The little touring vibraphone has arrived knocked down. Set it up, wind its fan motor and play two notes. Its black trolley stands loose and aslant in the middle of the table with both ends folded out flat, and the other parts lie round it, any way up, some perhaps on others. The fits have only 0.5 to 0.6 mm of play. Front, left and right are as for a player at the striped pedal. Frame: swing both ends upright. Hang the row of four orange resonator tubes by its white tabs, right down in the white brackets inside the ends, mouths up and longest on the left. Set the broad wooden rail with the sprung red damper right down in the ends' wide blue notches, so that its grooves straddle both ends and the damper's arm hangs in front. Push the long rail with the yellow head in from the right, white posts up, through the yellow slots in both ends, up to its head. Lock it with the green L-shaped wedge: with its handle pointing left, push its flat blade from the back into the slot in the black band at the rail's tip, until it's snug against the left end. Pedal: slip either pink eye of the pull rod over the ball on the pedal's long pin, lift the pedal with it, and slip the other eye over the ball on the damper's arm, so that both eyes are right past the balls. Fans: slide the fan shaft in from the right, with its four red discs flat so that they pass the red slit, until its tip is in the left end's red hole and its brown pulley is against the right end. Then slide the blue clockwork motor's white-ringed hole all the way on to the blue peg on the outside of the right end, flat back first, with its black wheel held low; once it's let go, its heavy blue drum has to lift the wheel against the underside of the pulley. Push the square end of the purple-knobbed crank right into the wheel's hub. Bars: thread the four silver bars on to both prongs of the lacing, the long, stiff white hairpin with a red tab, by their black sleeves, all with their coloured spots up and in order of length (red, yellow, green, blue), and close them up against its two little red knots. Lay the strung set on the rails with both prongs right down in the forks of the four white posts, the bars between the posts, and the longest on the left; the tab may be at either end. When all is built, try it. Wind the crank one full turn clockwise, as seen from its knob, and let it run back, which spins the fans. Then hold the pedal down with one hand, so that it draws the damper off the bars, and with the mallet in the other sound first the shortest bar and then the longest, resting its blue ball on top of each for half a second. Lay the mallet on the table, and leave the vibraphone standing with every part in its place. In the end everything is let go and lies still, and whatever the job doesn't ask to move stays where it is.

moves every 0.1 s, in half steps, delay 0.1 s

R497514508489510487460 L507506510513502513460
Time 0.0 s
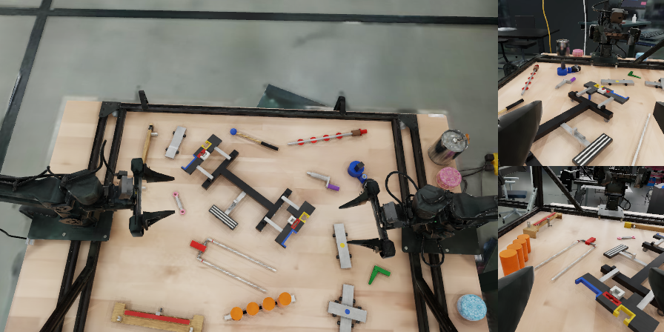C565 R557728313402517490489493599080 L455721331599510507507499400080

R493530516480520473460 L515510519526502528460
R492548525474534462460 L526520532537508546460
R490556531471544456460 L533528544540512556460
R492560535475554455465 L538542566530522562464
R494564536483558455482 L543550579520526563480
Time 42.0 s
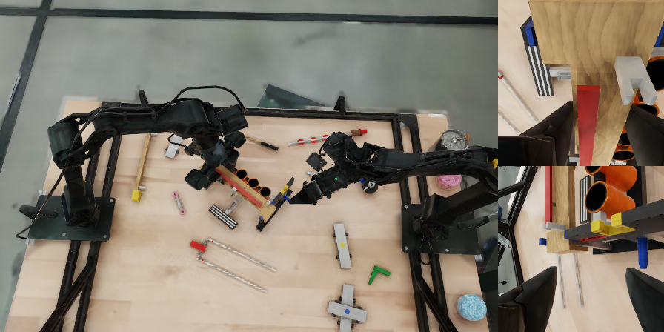C565 R528737332422559479542575551048 L487741349528593476565500576033

L500518500
L500500500
L500500500
L500506500
L500504500
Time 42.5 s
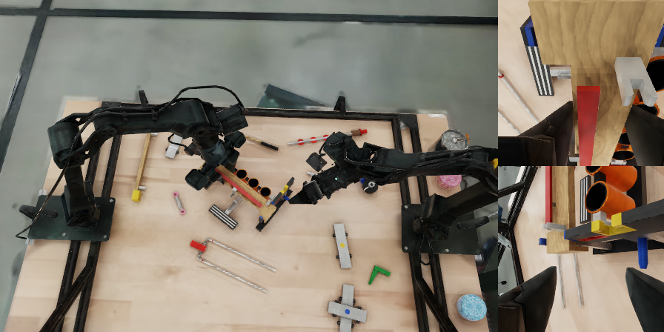C565 R528737332422559479542575551048 L487741349528593476565501576033

L500506500
L500492500498500494490
L500476500493500490490
L500484500494500492490
L500492500
hold
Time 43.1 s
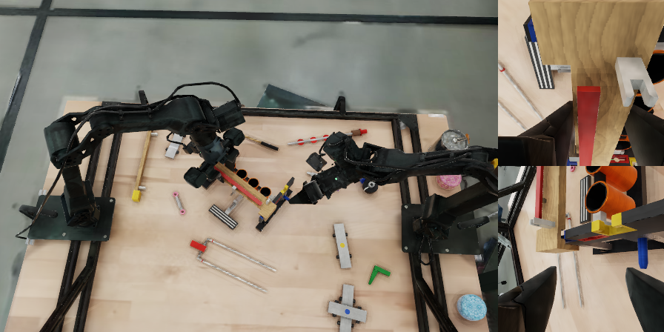C565 R528737332422559479542575551048 L487739349531591473565500576033

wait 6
L500496500
L498492498
L500492498
L500496500
hold
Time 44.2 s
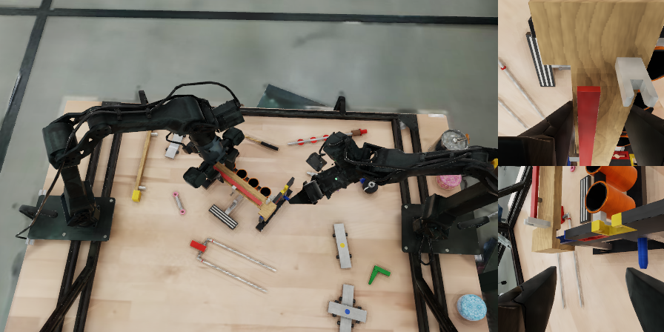C565 R528737332422559479542575551048 L486738349532591473565500576033

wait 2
L500504502
L502508502498498500490
L500510502
L500510500
L500510500
L500510500
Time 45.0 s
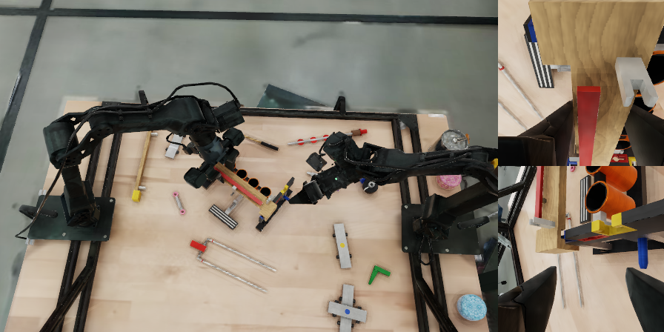C565 R528737332422559479542575551048 L487739349532591473564501577033

L500510500
L500510500
L500510500
L500512500
L498514500
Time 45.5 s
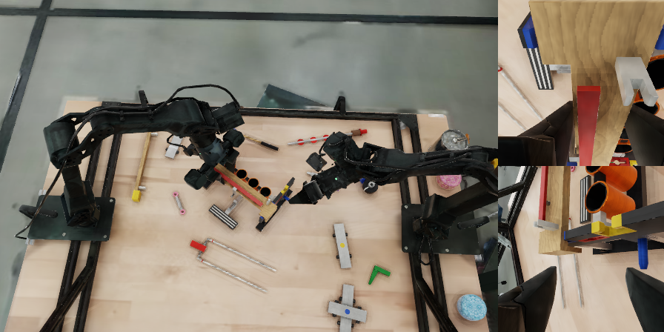C565 R528737332422559479542575551048 L487741349533590472564501577033

L498514502
L500500500500500500490
L500500500
L500504500
L500504502
L500506502
L500504502502500502490
L500504500504500504490
L500508502
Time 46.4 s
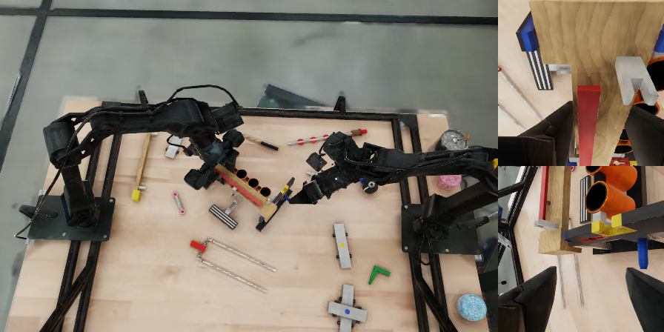C565 R528737332422559479542575551048 L487741349533590472564500577033

L498510502
L500514502
L498516500
L500500500500500500490
hold
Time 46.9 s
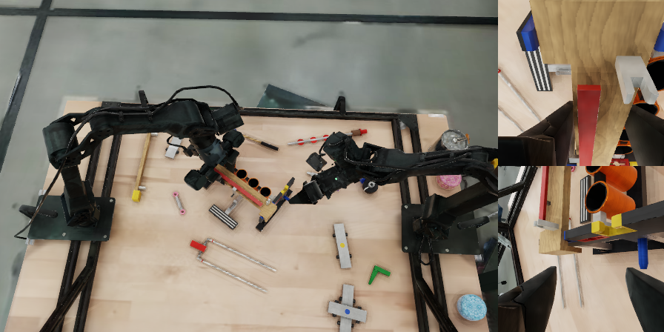C565 R528737332422559479542575551048 L487741349533591473564499577033

L502504502
L502506500
L500504502
L500506502
L500504502502500504490
L500506502
L498508502502500504490
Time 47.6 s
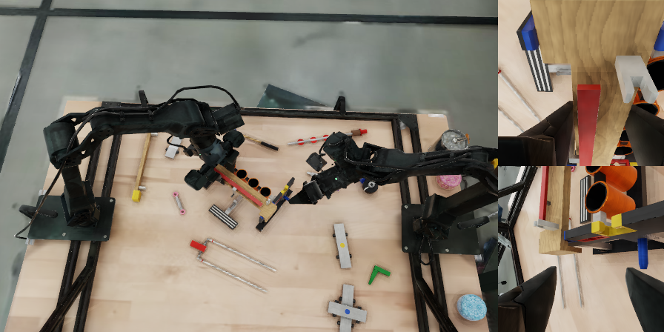C565 R528737332422559479542575551048 L487741349532591474564500577033

L498510502
L500514502
L500516502
L500516502
L500500500500500500490
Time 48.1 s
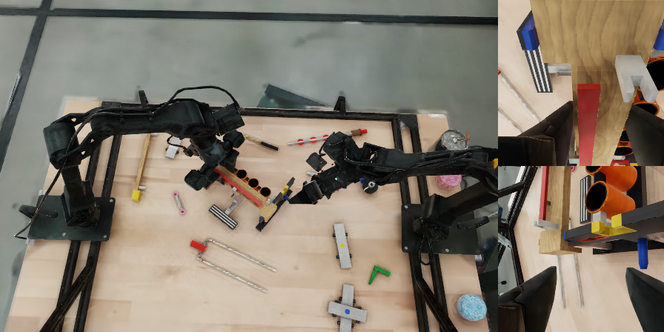C565 R528737332422559479542575551048 L487741349532591474564499577033

L500500500
L502506500
L502506500
L500510500
L500512500
L500512500
L502510500
L500510500
L500510500
L502508500
L500508500
L500508500
L502508500
L500508500
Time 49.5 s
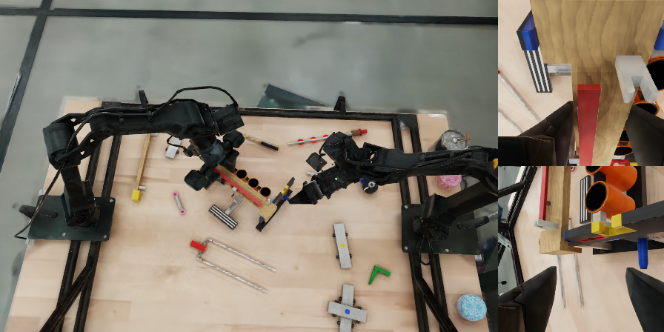C565 R528737332422559479542575551048 L487741349532591474564499577033

L500508500
L502510502
L500512500
L500512500
L500512500
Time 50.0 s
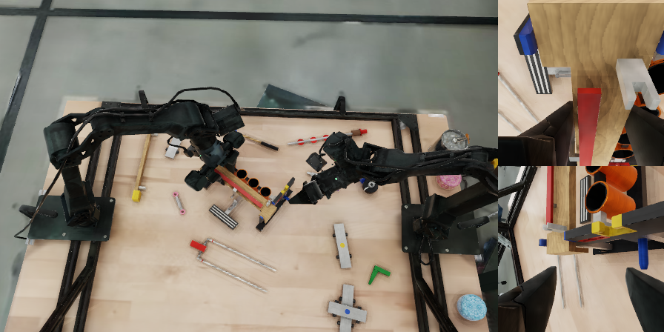C565 R528737332422559479542575551048 L487742349532591474564499577033

L500510500
L500510502
L500510502
L502508502
L502510500
L502508500
L502508500
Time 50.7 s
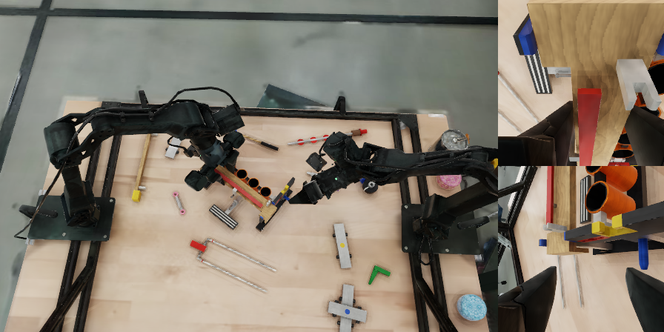C565 R528737332422559479542575551048 L487742349532591474564499577033

L500510500
L500508498
L500508498
L500508498
L498508498
L498508500
L496510502
L498510502
L498510502
L500510504
L500510502
L502510500
L502510500
L500510500
L502508500
L502508498
L500508500
L500508500
L500510498
L498510498
L498508498
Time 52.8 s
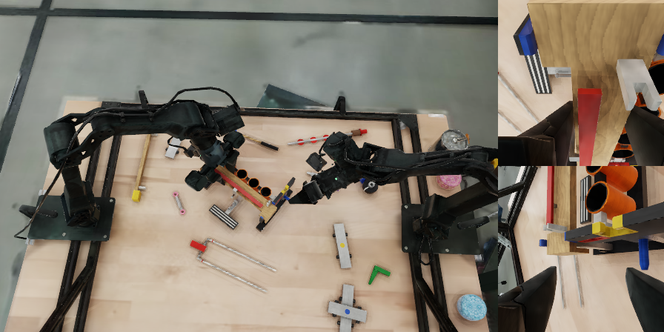C565 R528737332422559479542575551048 L487742349533591474564499577033

L498508500
L496510500
L498510500
L498510502
L498508502
L500510502
L500510502
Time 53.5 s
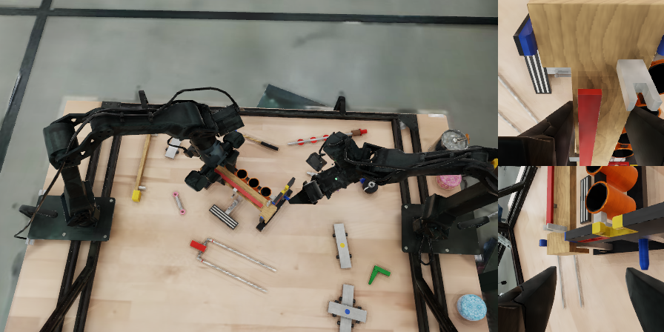C565 R528737332422559479542575551048 L487742349533591474564498577033

L502510502
L500512500
L502510500
L502510498
L500510498
L498510498
L498508500
L498508500
L498508500
L498508502
L498510500
L498510502
L498510502
L498510502
L500510500
L500510502
L500510502
L502510500
L500510500
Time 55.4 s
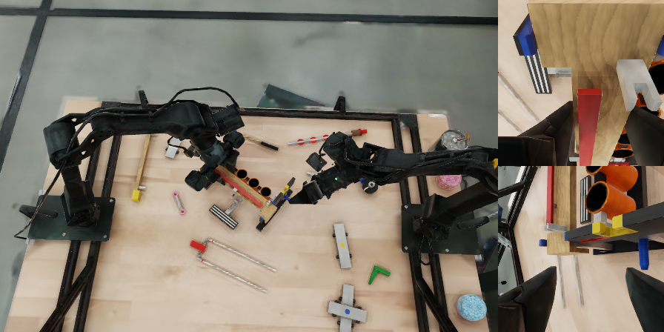C565 R528737332422559479542575551048 L487742349533591474564499577033

L500510500
L498512498
L500508498
L498510498
L498508500
L498510500
L496510502
L498508502
L498508502
L498510502
L500510502
L500510502
L500510500
L500512500
L500510500
L500510500
L500510500
L500510498
L498510496
L496510498
L496510500
L498510500
L496510500
L496510502
L498510502
L500510502
L500510502
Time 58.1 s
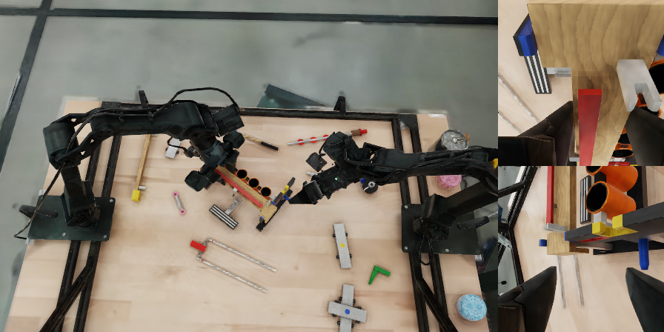C565 R528737332422559479542575551048 L487742349533591474564498577033

L500510502
L500510500
L500510502
L500510500
L500510500
L500512500
L498512498
L498510498
L498510498
L496508498
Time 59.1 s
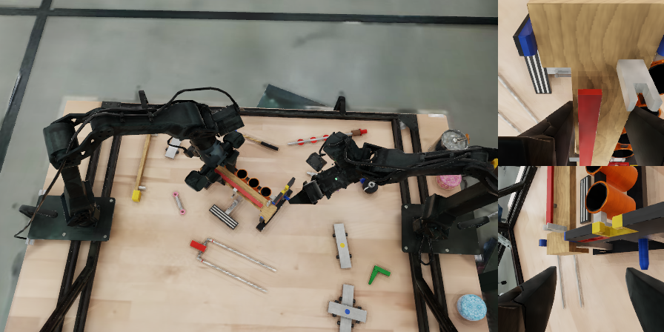C565 R528737332422559479542575551048 L487742349533591474564498577033

L496508500
L498510500
L498510502
L498510502
L498510502
L500512502
L500510502
L500510502
L500512500
L500510500
L500510498
L500508500
L500510500
L498508498
L496508498
L498510500
L498510500
L496510500
L496510502
L498510502
L498510502
L500510502
L500510502
L500512500
